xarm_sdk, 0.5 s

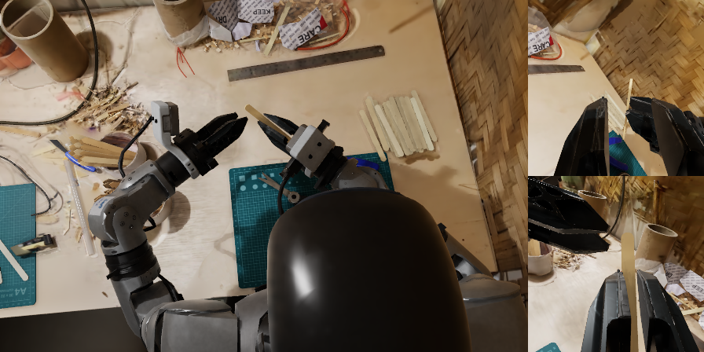R 296 57 169, 66 75 -3, 73 -63 25, 9. L 296 103 183, 61 -79 -4, -53 -45 72, 31. Camera 38 64 759, 28 0 -96, -5 -100 -2
right.set_servo_cartesian([296.4, 56.7, 169.3, 96.4, -75.3, 132.7])
right.set_gripper_position(96)
left.set_servo_cartesian([296.2, 102.7, 182.9, 93.2, -44.1, 35.4])
left.set_gripper_position(328)

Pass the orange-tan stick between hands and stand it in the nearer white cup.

right.set_servo_cartesian([296.3, 56.8, 169.4, 96.4, -75.2, 132.7])
right.set_gripper_position(64)
left.set_servo_cartesian([303.2, 88.9, 182.7, 92.1, -44.6, 35.1])
left.set_gripper_position(173)
